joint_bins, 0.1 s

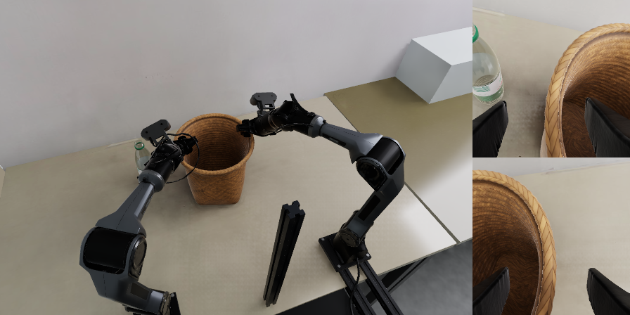R joints 31 90 -73 -13 40 39, 387 -125 252, 63 16 -76, -1 -98 -21, 64. L joints -32 82 -65 30 36 -58, 381 142 257, 75 -11 -66, 10 -96 27, 64. Camera -294 176 948, 63 -23 -75, -33 -94 1

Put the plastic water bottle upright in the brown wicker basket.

122 122 131 135 130 118 165 139 131 129 134 122 138 165
